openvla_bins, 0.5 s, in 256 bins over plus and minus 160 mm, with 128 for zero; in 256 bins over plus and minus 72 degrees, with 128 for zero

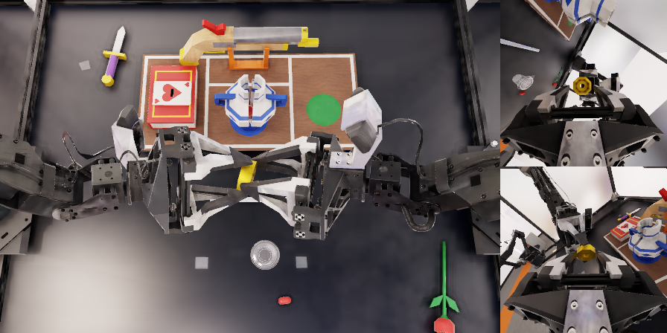R 5 11 523, -96 -8 26, 25 -65 72, 42. L -13 15 524, 96 -9 26, 12 -71 -69, 58. Camera 693, -1 -27 -96

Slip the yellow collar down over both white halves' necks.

139 128 126 127 128 128 121 117 129 124 128 128 128 253
